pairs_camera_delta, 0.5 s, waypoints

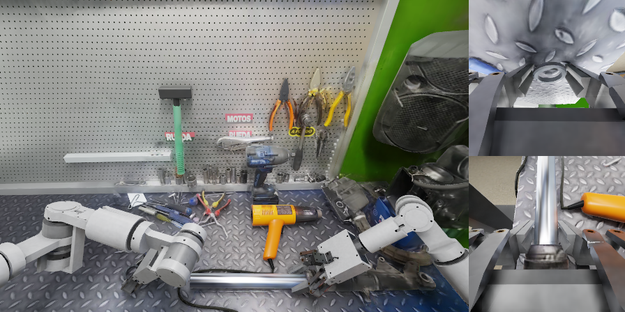R 174 354 632, -63 64 44, 0 -57 82, 37. L -301 353 667, -62 54 57, -26 54 -80, 50. Base. Camera 681, 0 -83 -56

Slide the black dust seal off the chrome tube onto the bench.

R: position x=+0 y=+0 z=+0 rotation rx=+0.2 ry=-0.2 rz=-0.1 grip=+23 | L: position x=-1 y=-1 z=+0 rotation rx=-0.1 ry=-0.1 rz=+0.0 grip=+24 | base forward=+0 left=+0 turn_left=+0.0
